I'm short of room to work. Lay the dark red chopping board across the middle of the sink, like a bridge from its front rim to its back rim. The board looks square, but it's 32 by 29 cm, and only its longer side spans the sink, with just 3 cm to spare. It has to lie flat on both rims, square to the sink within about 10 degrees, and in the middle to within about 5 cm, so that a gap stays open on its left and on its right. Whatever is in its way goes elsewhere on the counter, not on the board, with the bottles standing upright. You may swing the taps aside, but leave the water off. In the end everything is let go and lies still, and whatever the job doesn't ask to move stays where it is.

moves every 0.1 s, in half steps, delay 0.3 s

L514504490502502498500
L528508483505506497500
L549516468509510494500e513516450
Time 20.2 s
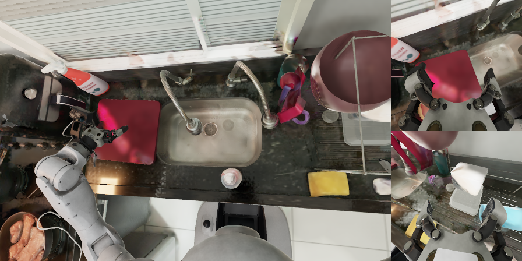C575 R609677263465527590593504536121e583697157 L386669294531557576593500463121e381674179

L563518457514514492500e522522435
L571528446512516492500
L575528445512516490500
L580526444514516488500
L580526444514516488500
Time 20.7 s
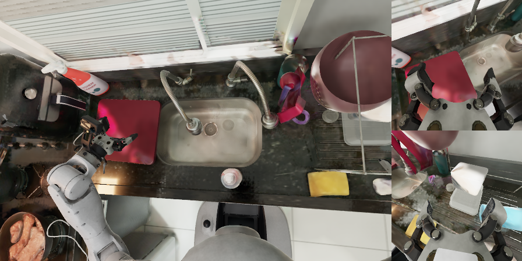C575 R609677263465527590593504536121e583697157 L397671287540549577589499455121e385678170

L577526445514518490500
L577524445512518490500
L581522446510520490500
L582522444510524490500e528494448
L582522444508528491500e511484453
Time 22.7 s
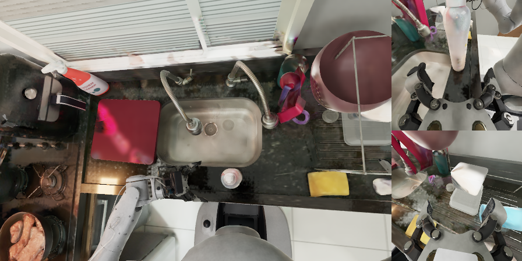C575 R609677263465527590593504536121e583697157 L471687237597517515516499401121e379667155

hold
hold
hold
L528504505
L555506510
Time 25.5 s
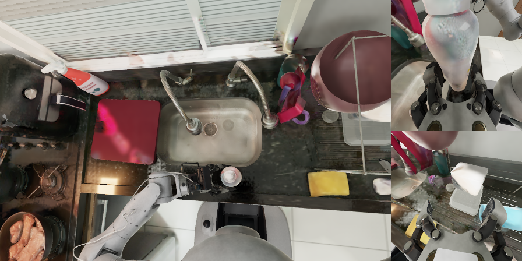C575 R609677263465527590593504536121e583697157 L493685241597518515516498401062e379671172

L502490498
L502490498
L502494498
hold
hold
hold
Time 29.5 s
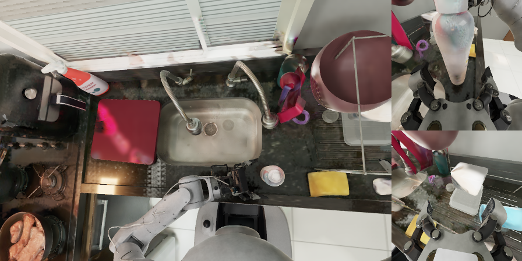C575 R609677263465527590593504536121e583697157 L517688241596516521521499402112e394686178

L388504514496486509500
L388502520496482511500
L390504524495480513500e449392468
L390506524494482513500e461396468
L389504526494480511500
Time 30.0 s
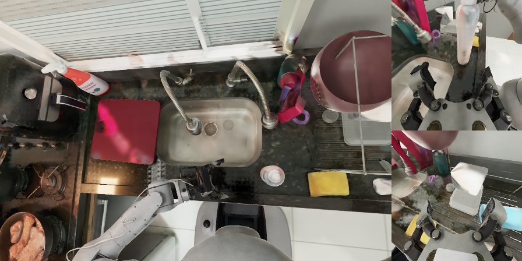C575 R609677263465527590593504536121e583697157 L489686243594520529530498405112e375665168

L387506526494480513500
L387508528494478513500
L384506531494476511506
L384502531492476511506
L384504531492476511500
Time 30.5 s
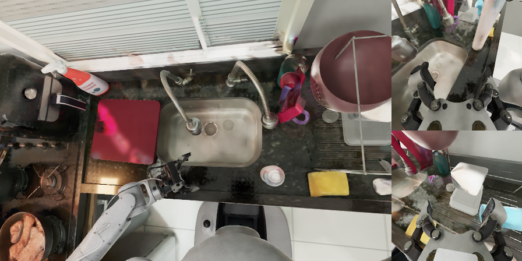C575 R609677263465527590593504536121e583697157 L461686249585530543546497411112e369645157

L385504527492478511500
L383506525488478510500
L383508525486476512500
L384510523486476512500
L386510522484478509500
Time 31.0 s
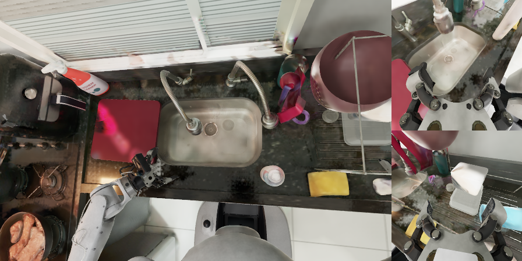C575 R609677263465527590593504536121e583697157 L430688257571543557564495424117e373644145

L385512519480478510500
L387514520480478510500
L387516518478476510500
L386520513474476509500
L388520512472478507500
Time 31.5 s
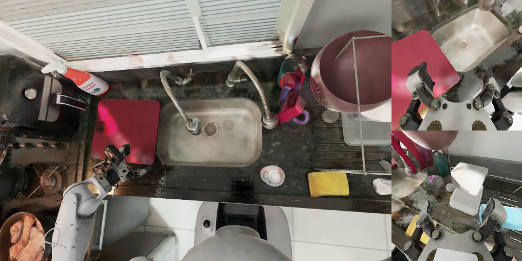C575 R609677263465527590593504536121e583697157 L403690262556556561578490438117e371640146

L390520510470478507500
L393522508470478507500
L397522509470478507500
L397524509468476506500
L397522509468478506500
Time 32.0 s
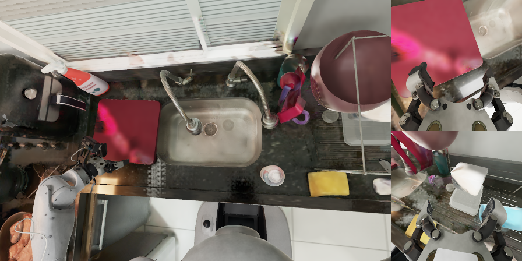C575 R609677263465527590593504536121e583697157 L374696265539574554590482459117e367635155

L403520506472480507500
L409520506475480505500
L434518504479486504500
L451514503483490503500
L478508500491496502500
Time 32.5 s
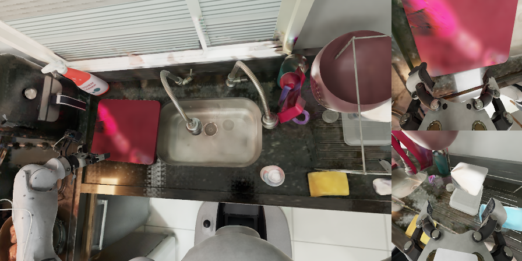C575 R609677263465527590593504536121e583697157 L348702267526588539596479483117e364629171

L492504499
hold
hold
hold
L496528499
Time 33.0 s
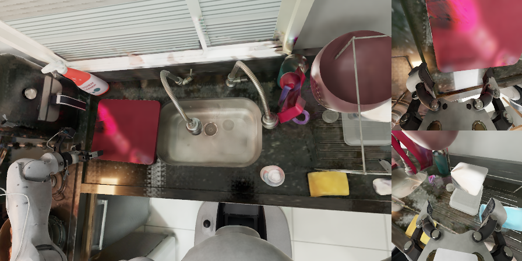C575 R609677263465527590593504536121e583697157 L340704267522592533598480491117e364627180

L490554500498498498500
L491562494
L495556493
L509540494
L520526493
L535512484496494499500
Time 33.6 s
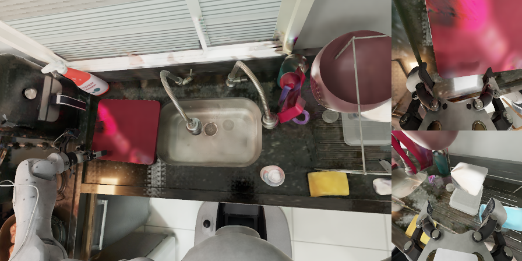C575 R609677263465527590593504536121e583697157 L339713268523592533597479492117e364627184

L546504474494486499500
L552496473496484499500
L553494477496484497500
L555494478496486497500
L555496480496486499500e505526452
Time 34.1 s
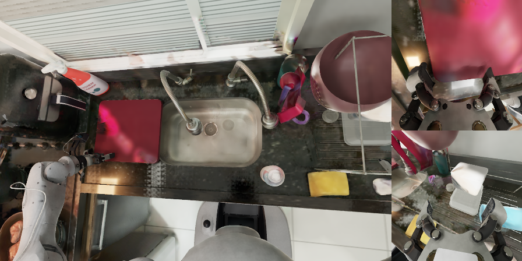C575 R609677263465527590593504536121e583697157 L345718263519593530598480501117e364628178

L555496480494484497500e506526456
L558494484497484495500
L556496484496484497500
L556496482494486499500
L534496490496494499500
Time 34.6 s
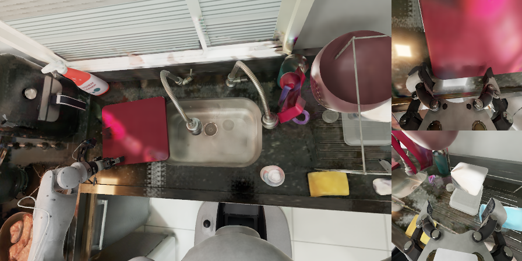C575 R609677263465527590593504536121e583697157 L357718256515595528596479518118e365632166

L530498491498494498500
L530500489496488497500
L537500489496490497500
L521498494
L517498495498498500500
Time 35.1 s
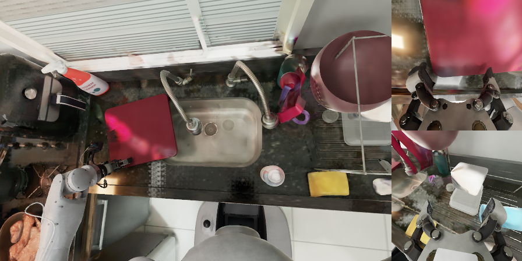C575 R609677263465527590593504536121e583697157 L367718253513596526593479530118e366634161

L517500497498496500500
L519500495498496498500
L517500495498496498500
L517500495498496500500
L517500495498496500500
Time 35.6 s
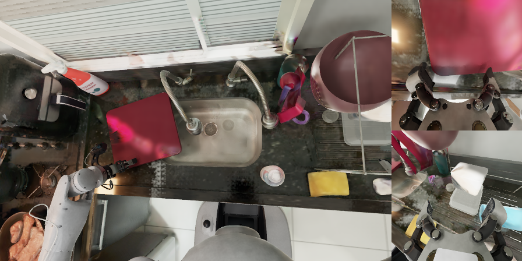C575 R609677263465527590593504536121e583697157 L372718251512596525591479535118e366634159

L517500495498496498500
L511502496
L504502499
hold
hold
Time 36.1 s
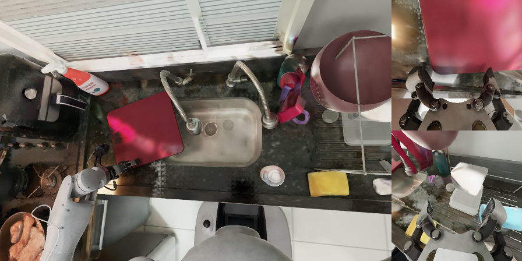C575 R609677263465527590593504536121e583697157 L375718250512596524590479539118e366635159

hold
L500482498
L496464497
L500448522505502505500
L508442544508504510500
L529460575514510515500
L541484595517514517500
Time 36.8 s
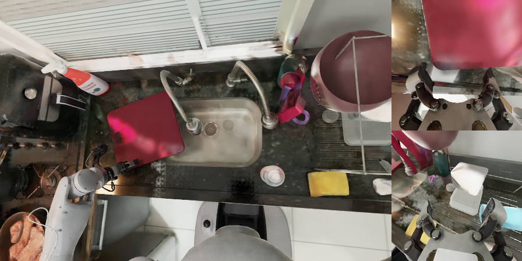C575 R609677263465527590593504536121e583697157 L376713250512596523590479539118e366635159

L549498599515516519500
L547500598515514519500
L547498598515514519500
L545500596515514519500
L545502596514514521500
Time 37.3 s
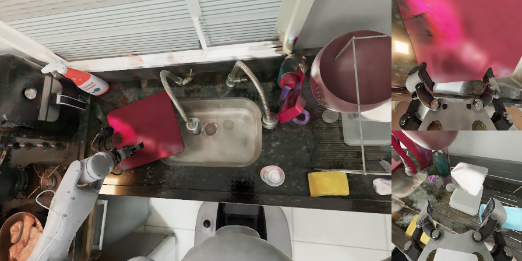C575 R609677263465527590593504536121e583697157 L384707271501594535595488529118e364629174

L543504596514512521500
L545502596515514519500
L545502596513514519500
L545500598515512519500e555482598
L546500600515512519500e562486593
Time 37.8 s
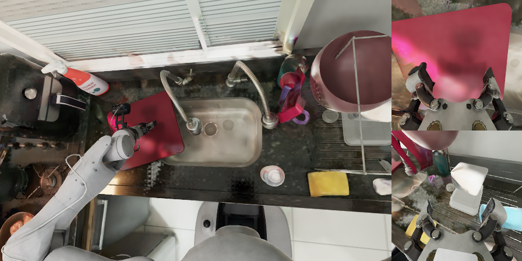C575 R609677263465527590593504536121e583697157 L397707299489586550599503516118e371620202

L540502591513512519500
L539500587513512517500
L531502565510508514500
L525500549508506510500
L512500525505504505500
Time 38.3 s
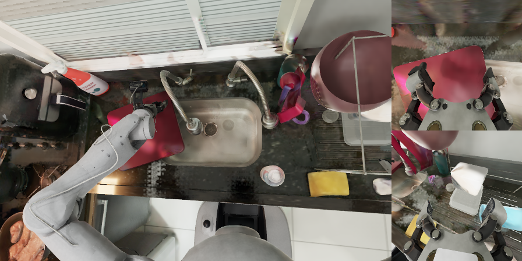C575 R609677263465527590593504536121e583697157 L406706321483577561598516508118e382618222

L504500509e513492508
Le507490505
L499496504
L499494504
L500496502
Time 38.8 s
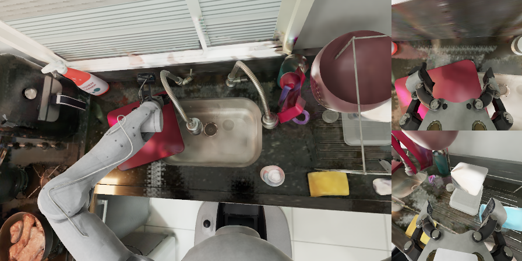C575 R609677263465527590593504536121e583697157 L410707329481573565598521505118e389619229

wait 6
L500520500
L498540502
L494550497498498500500
L491546494
L474526497498494500500e509500508
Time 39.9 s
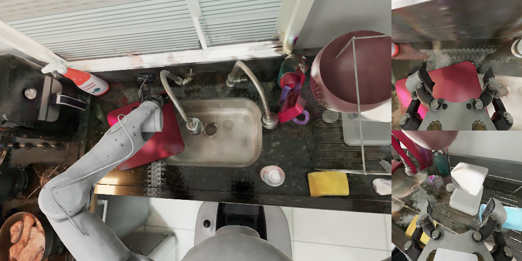C575 R609677263465527590593504536121e583697157 L410708330481573566598522505118e389619229

L458512498498488500500e507490505
L440500503500484502500
L438500507500480502500
L435502502500478502500
L438504497500478500500
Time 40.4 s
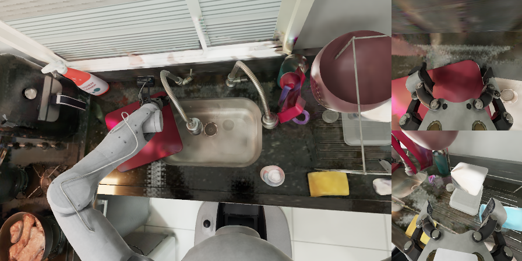C575 R609677263465527590593504536121e583697157 L404715330478574564597521510118e391622231

L439506491498478500500e504494503
L435506488498476500500e506492503
L439502489500480502500
L451498489500484502500
L461500489500486502500
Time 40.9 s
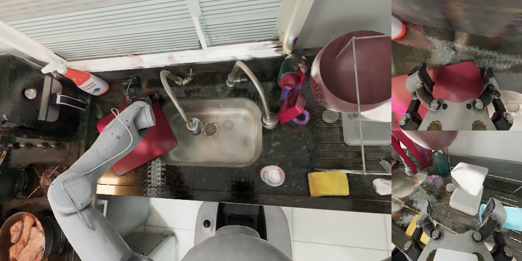C575 R609677263465527590593504536121e583697157 L389715329466574558594520529118e391622231

L477504492500492500500
L481506492500492500500e509490506
L479504490500492500500e513486508
L477500492499494504500
L481498494500494502500
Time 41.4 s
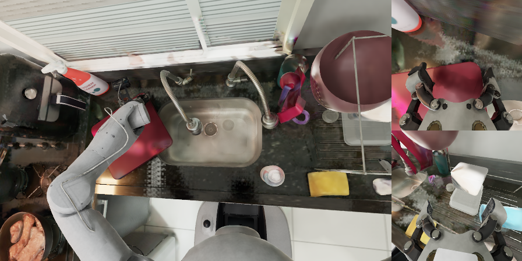C575 R609677263465527590593504536121e583697157 L379715327459574554589520540118e390622231

L485500495498494500500
L483502495498494500500
L483502493500494502500
L487502494e509490506
L493504495e509490506
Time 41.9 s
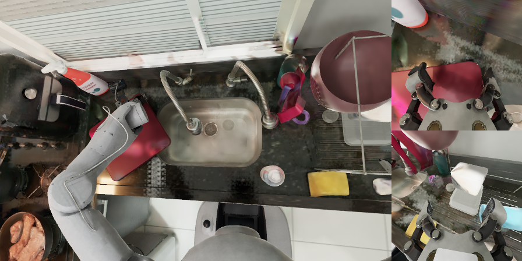C575 R609677263465527590593504536121e583697157 L375715326456574551587521545118e392620231

L491502494
L493504495
L495504495
L495504495
L495504495
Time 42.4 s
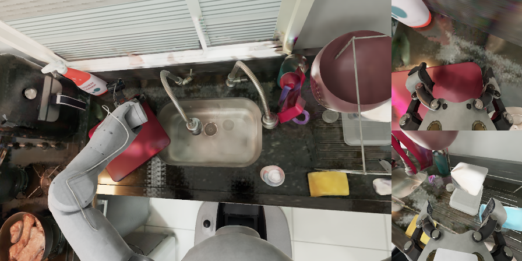C575 R609677263465527590593504536121e583697157 L374715326455573551586521546118e393619232

L495504495
L495504495
L496502497
L498502498
L501486496
L503470496
L503450482499498496500
L508438467500498490500
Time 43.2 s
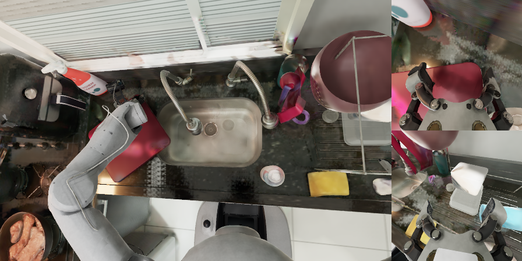C575 R609677263465527590593504536121e583697157 L373715325454573550586521547118e392618231

L501456439499498484500
L493482415498498479500
L488498402496498477500
L491496405497498475500e444484408
L491496405496496477500e449494401
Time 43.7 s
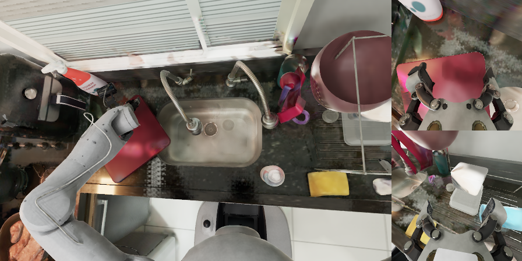C575 R609677263465527590593504536121e583697157 L372706314459578547586517548118e384610221

L487494404496496477500
L489494406497496475500
L493494409498496475500
L496492414500496476500
L492492403498496475500e519412441
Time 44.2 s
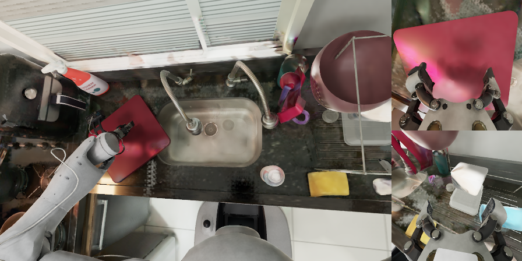C575 R609677263465527590593504536121e583697157 L367707287474588540586503551118e370608196

L474490387496494477500e530398447
L466490390493494480500
L475494406495494483500
L479496415495494485500
L486496434496496489500
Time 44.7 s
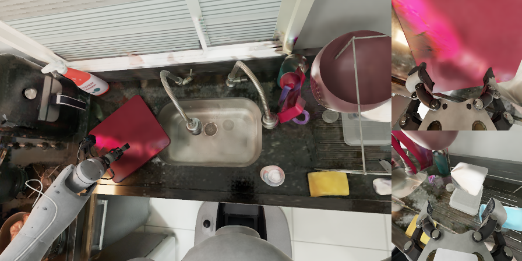C575 R609677263465527590593504536121e583697157 L365708262493593536583486553118e370599178

L488496455499498492500
L495496481
L497496495
L501494506
L501494508
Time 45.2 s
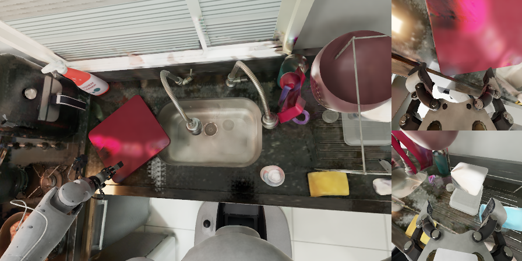C575 R609677263465527590593504536121e583697157 L362709244503594533579478557118e375589172

L501494508
L503494507
L501494506
L501496504
hold
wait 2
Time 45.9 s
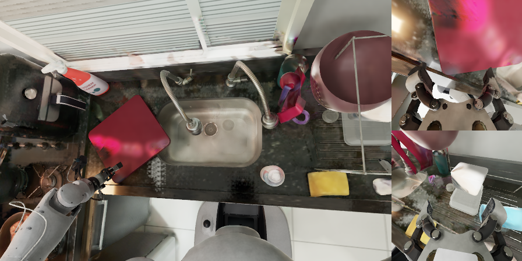C575 R609677263465527590593504536121e583697157 L362708244503594533579478557118e375589172

L502520500
L506540501
L510546500
L512542500
L527526507496498499500
L543510512496496497500
L556502515495494495500
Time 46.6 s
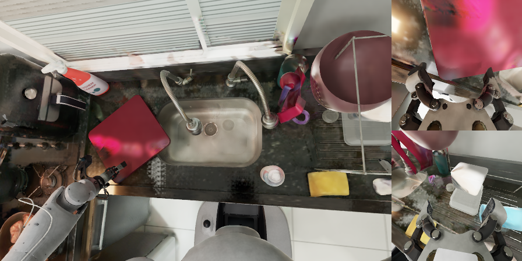C575 R609677263465527590593504536121e583697157 L363715245503594534579477556118e373594173

L563502514493492493500
L566500518495492493500
L564500518495492493500
L565500520495492493500
L563500522495492493500
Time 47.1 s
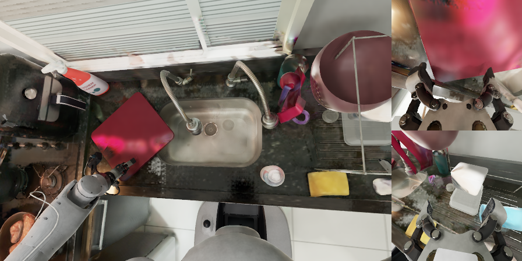C575 R609677263465527590593504536121e583697157 L374717247503596529575479563118e371598175

L565500524498492491500
L562498526497492493500
L558500525495492493500
L548498525497494493500
L539500521499496494500
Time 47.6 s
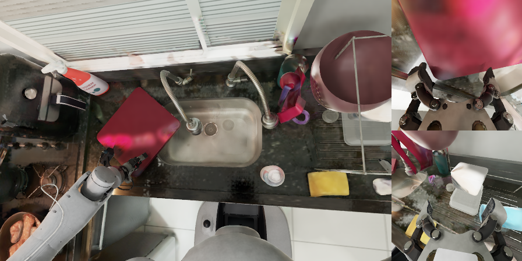C575 R609677263465527590593504536121e583697157 L389717251505597524568479571119e367606177

L522500514
L518500512501498496500
L516500511498496498500
L519500510
L517500509500498498500e499516508
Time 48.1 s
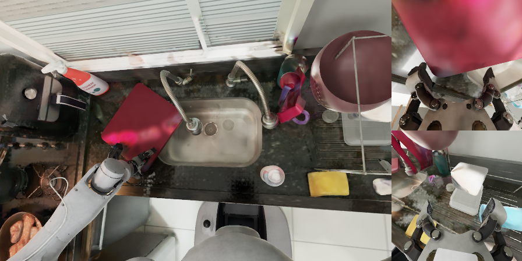C575 R609677263465527590593504536121e583697157 L398717256508597522564478574119e365616179

L515500509498496498500
L515504507
L515504507499498496500
L511502504
L504502501
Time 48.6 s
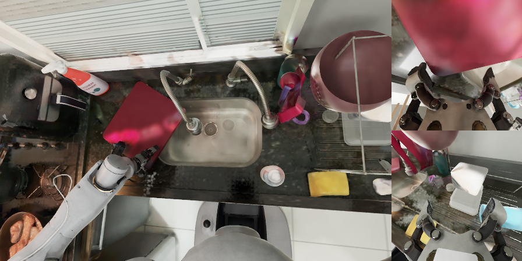C575 R609677263465527590593504536121e583697157 L402716258508598520561479576119e364621180

L504502501
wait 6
L500484498
L501466496
L481448505503506505493
L465442514507514505493
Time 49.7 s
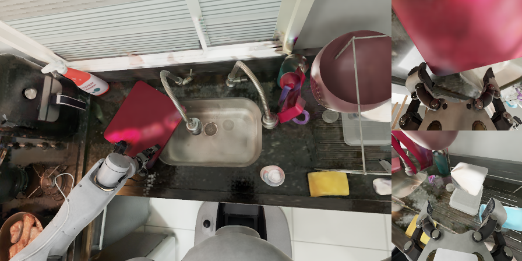C575 R609677263465527590593504536121e583697157 L403716258510597520560478577119e364622180

L442464530512524510482e514432503
L426492539514530515485e512456512
L422508536509530516478
L424508539510530512485
L423506541512530512478
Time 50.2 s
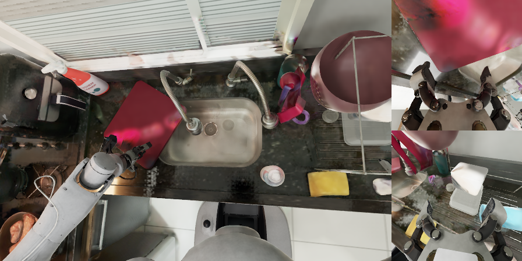C575 R609677263465527590593504536121e583697157 L396705263509596526572475565103e366610179

L420508538512530514484
L423508541512530512477
L423508541512528512485
L425508541514530513478
L425508541514530511485
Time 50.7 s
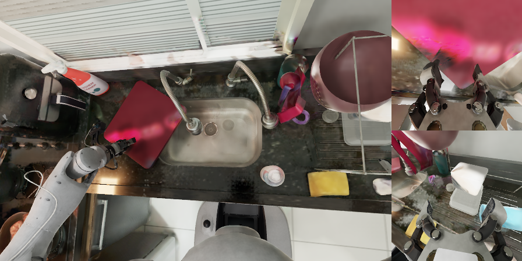C575 R609677263465527590593504536121e583697157 L377706275507593535590479537069e367610182

L428508537512526510478
L453508522507514505485e501516516
L451510521507518507491
L437510533510528512484
L418512538509528516486
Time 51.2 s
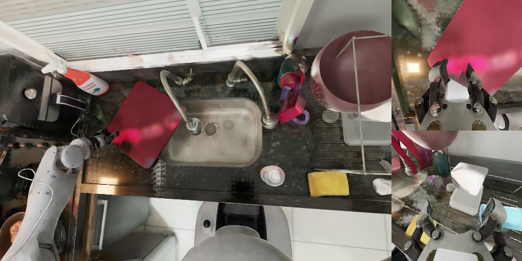C575 R609677263465527590593504536121e583697157 L360706286509589545599485509036e365619186

L425516531508528514483
L427514529508524514490
L443514520506518511487
L459512513504514509493
L477510504501506506500
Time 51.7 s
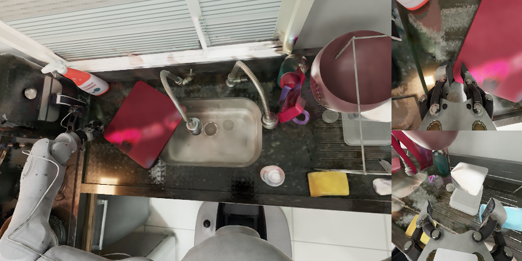C575 R609677263465527590593504536121e583697157 L346706296515584552598494482010e370615201

L488506500
L496504497
L498504498
L498504498
L498502498
